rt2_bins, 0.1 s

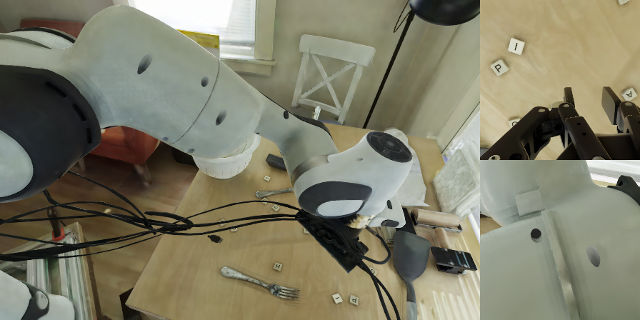R 656 -206 95, 1 3 -100, -8 100 3, 35. Camera 319 -344 683, 37 62 -70, 85 -52 -1

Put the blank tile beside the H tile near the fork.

0 135 124 123 128 129 119 154
